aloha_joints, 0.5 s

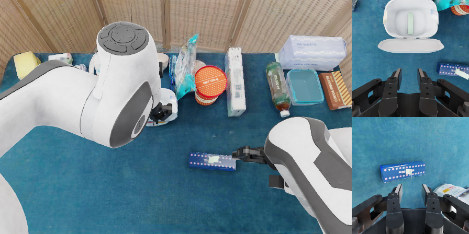R joints -26 -18 27 -157 54 133 96, 389 -170 185, 9 47 -88, 0 88 48, 35. L joints 3 -10 -22 -137 -4 128 -67, 448 101 250, 0 0 -100, 11 -99 0, 28. Camera 237 9 835, 36 3 -93, 10 -99 1
[0.058, -0.176, -0.378, -2.391, -0.076, 2.230, -1.166, 0.33, -0.449, -0.318, 0.469, -2.742, 0.939, 2.321, 1.675, 0.41]

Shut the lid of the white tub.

[0.062, -0.115, -0.386, -2.420, -0.059, 2.315, -1.175, 0.32, -0.449, -0.318, 0.469, -2.742, 0.939, 2.320, 1.675, 0.41]
